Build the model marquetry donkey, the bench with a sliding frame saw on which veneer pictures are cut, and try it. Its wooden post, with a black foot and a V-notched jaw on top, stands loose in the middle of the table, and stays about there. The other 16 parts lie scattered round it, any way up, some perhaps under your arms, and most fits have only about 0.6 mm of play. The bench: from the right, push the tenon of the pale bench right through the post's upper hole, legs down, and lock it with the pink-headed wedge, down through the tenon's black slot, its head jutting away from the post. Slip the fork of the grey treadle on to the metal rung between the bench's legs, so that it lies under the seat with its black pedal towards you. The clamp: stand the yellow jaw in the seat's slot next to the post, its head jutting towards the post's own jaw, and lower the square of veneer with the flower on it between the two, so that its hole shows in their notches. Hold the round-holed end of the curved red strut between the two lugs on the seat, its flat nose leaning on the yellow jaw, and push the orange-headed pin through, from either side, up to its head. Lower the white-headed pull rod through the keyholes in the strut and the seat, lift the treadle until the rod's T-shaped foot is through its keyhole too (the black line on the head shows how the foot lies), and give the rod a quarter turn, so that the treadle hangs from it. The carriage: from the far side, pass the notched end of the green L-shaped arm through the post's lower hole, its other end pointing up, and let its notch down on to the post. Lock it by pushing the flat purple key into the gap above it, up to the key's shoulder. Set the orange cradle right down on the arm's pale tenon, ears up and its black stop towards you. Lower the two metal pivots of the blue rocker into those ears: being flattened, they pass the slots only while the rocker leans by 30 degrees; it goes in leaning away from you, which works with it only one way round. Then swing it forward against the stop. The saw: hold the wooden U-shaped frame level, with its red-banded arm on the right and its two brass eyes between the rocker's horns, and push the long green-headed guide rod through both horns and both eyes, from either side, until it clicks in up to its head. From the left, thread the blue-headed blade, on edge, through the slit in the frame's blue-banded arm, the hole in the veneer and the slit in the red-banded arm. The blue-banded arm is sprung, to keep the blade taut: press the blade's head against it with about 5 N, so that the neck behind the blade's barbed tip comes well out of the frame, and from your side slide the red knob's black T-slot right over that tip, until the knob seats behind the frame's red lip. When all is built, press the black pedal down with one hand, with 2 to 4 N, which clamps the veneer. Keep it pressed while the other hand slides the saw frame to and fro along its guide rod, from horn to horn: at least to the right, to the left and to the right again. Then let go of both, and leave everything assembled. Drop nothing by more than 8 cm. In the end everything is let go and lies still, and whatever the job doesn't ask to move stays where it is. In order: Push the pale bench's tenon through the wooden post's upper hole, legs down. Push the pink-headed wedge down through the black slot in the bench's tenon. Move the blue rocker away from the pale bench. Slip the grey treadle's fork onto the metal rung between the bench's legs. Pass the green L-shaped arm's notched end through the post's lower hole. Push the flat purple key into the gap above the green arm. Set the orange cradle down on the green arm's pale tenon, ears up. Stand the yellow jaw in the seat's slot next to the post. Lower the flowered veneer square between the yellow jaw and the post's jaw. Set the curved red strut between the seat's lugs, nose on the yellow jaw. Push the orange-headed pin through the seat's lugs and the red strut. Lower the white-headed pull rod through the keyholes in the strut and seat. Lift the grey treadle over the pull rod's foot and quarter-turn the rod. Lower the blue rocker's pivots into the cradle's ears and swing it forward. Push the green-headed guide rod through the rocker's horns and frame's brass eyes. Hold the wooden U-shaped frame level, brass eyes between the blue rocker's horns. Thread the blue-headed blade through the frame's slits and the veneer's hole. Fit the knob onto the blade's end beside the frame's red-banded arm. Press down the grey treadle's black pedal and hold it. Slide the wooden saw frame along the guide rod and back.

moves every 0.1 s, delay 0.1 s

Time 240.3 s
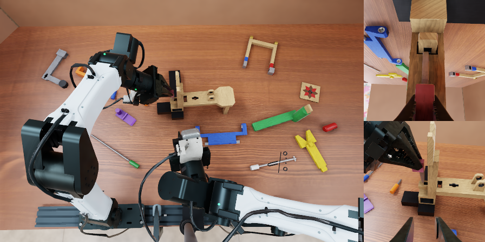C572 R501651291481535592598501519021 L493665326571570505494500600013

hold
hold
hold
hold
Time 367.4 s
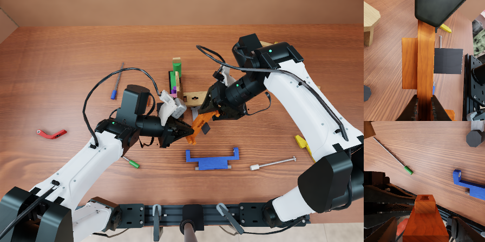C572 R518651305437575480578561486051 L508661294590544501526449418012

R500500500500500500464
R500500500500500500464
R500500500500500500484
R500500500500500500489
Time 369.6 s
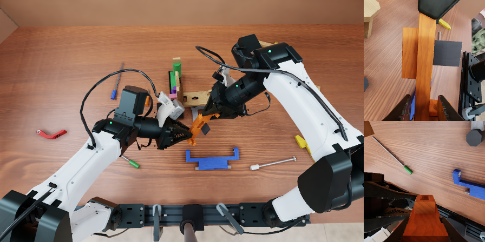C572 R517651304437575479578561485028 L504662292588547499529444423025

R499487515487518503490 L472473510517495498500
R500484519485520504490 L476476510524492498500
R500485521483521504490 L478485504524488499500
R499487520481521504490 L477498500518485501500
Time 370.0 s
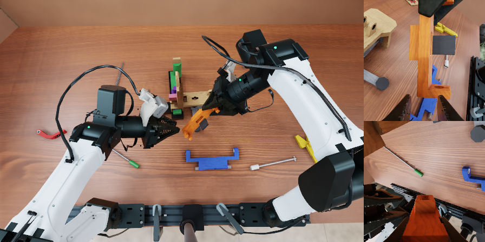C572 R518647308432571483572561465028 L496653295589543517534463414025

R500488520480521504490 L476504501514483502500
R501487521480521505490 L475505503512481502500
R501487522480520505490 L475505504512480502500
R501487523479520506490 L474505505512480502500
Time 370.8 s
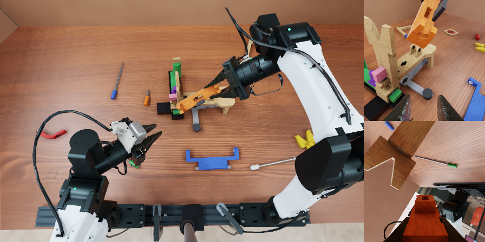C572 R519639318420559488545546423028 L483650294575526560562499422025

R501491530477518506490 L480505507506484500500
R501493533476518507490 L486506508500489500500
R498497540477518507490 L490505509498493500500
R496501545476517507490 L492506507497495500500
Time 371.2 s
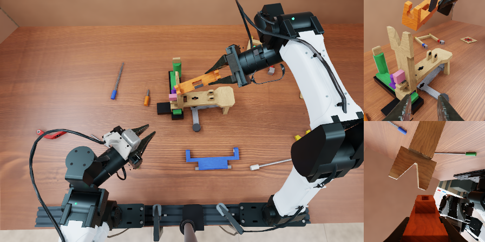C572 R518637327415552492528530409028 L479649294570520569569506428025

R493507547479514507490 L493506506497495500500
R491514546481512506490 L494507505497496500500
R491516543484510505490 L495506504497497500500
R489520539486508504490 L497505503498498500500
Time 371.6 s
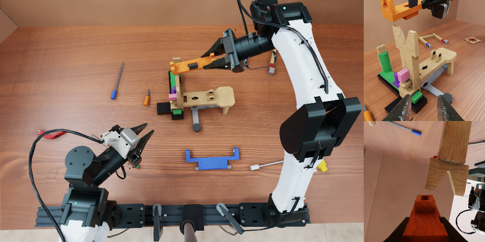C572 R515640340412547494515515402028 L478650296568522571571504430025

R486523537489506503490 L499502502
R485525534490505503490
R482529530491504503490
R482529525491503503490
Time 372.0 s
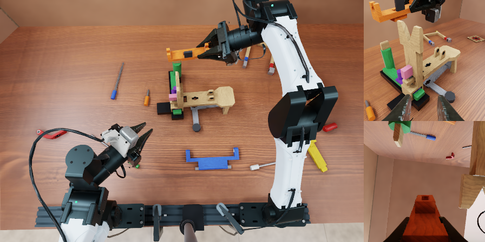C572 R512647352410544497508510401028 L477651296566522571573504431025

R484526521491502502490
R488521516492502502490
R491519513494501502490
R492517511495501502490
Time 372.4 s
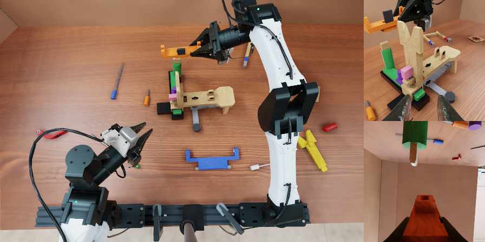C572 R508653357410543496506504400028 L477651296566522571573504431025

R492517510496501502490
R492518507495501501490
R493516506495500501490
R494517504495500501490
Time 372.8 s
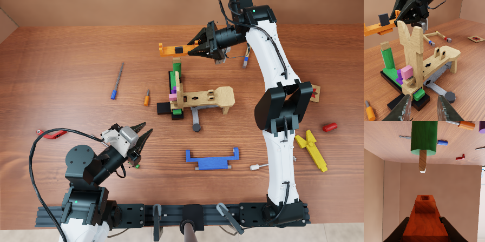C572 R506655360409542496505503400028 L477651296566522571573504431025

R496519504496500501490
R497518503497500501490
R497520501495500501490
R497518500495500500490
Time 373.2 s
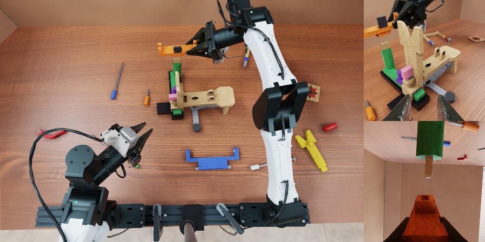C572 R505657361409541497505503400028 L477651296566522571573504431025

R497514499495500500490
R498512499496499500490
R498512499497499500490
R498512501
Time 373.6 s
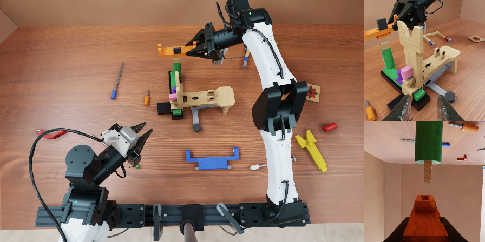C572 R505658361409541496505501400028 L477651296566522571573504431025

R498512501
R498510501
R499506501
hold
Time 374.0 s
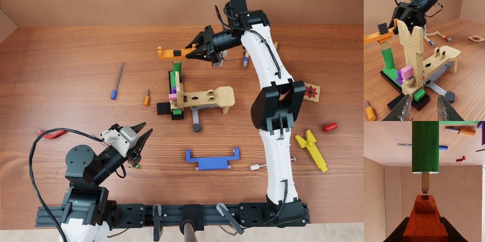C572 R505662361409542495505498400028 L477651296566522571573504431025

R500497501
R500497500
hold
hold
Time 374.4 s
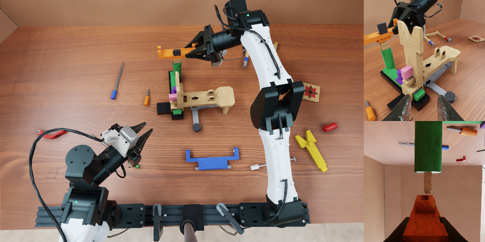C572 R504661361409541495505500400028 L477651296566522571573504431025

hold
R500501499498500501490
R499502499
R499502499498499501490
R499504499
R499504500
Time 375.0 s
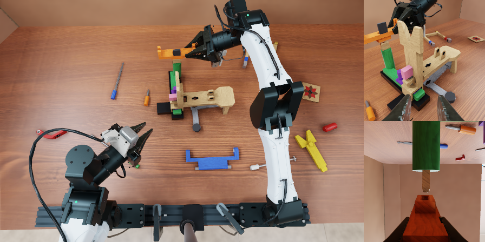C572 R504661361409540493506498400028 L477651296566522571573504431025

R499502500
hold
hold
hold
hold
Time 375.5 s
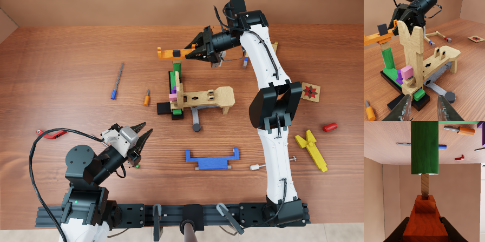C572 R504661361409540493506498400028 L477651296566522571573504431025

hold
hold
hold
R500498500
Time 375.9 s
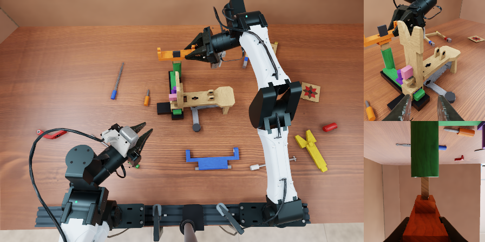C572 R504662361409540493506497400028 L477651296566522571573504431025

R500498500
R500497500
R500497500
R500496500
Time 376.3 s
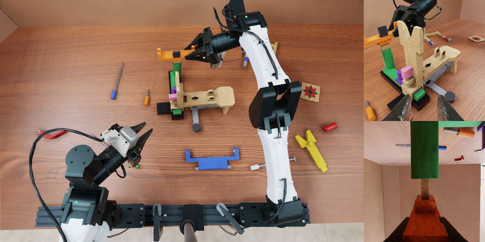C572 R504663361409540493506497400028 L477651296566522571573504431025

R500496500
R500497500
R500498500
R500499500
R500501500
hold
R501499500500500501490
R501499500
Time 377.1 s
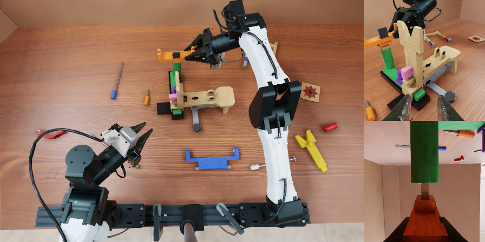C572 R504664361408539493507497400028 L477651296566522571573504431025

R501500500
R501501500
hold
R501497500
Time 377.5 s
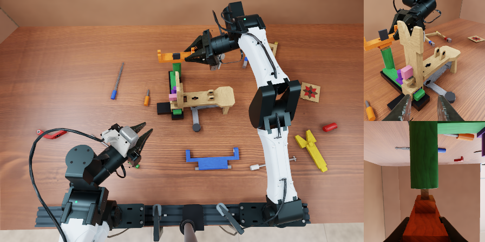C572 R504666361408539492507496400028 L477651296566522571573504431025

R501497501
R501497500
R501498500
R501499500
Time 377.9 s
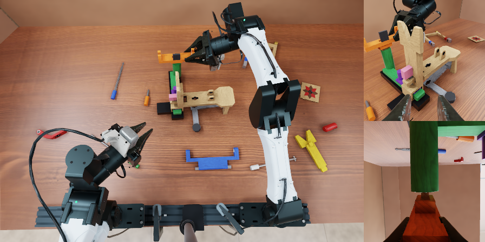C572 R504667361408539492507496400028 L477651296566522571573504431025

R501498500
R501496500
R501496500
R501497500
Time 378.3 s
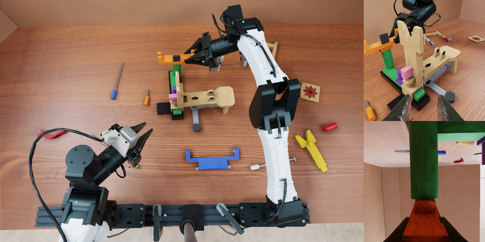C572 R504668360408539492507496400028 L477651296566522571573504431025

R501499500
R501500500
R501501500
hold
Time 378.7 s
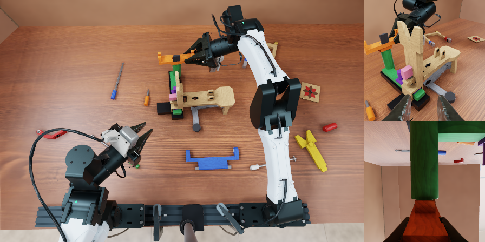C572 R504668361408538492507497400028 L477651296566522571573504431025

hold
hold
hold
hold
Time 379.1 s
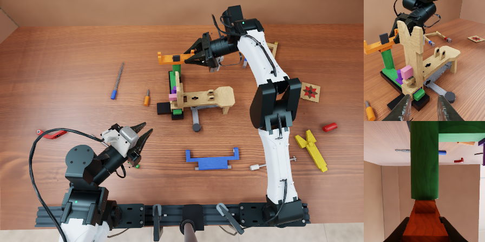C572 R504668361408538493507498400028 L477651296566522571573504431025

hold
hold
hold
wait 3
R501501501500500499523
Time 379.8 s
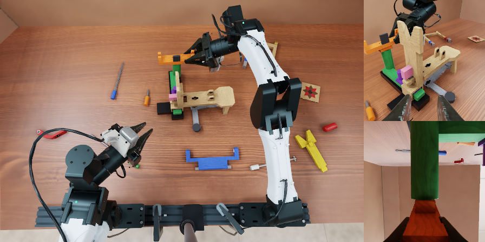C572 R504668360408538493507498400028 L477651296566522571573504431025

R501501501500500499523
R501500501501500500514
R500499503
R500498502
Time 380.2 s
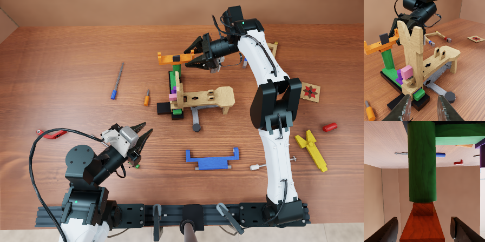C572 R504669360408539492507496400049 L477651296566522571573504431025

R500498502
R500498502
hold
R511501502
